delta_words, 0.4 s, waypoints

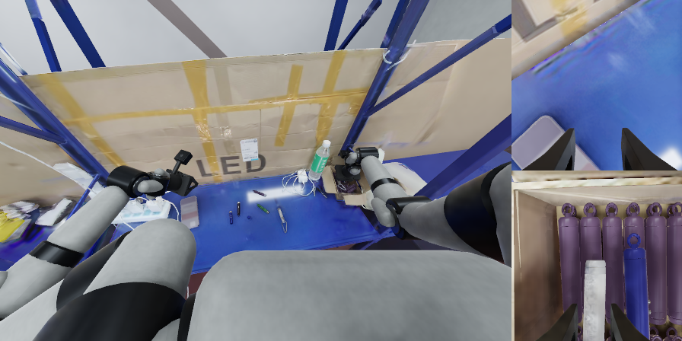R 411 609 532, 2 92 39, 100 1 -8, 19. L -245 477 395, 28 77 58, 91 -1 -42, 27. Base. Camera 652, 0 72 70, 100 1 0

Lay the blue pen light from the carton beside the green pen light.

R left 4 up 13 near 2 tipaway 0 open 1 L close 1 B500500500
